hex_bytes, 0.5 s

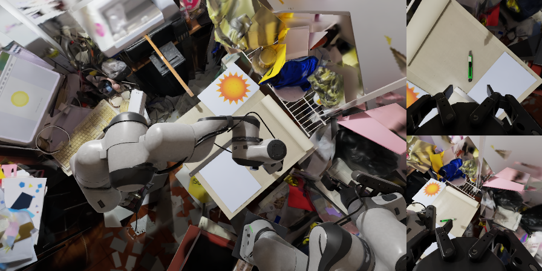R 481 737 -37, 19 87 45, 94 -2 -35, 88. L 245 1001 62, 2 100 1, -19 2 -98, 88. Camera 1142, 0 99 16, 100 0 0

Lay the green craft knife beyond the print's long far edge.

8008008008008008000008077FD8058007FB7F9002
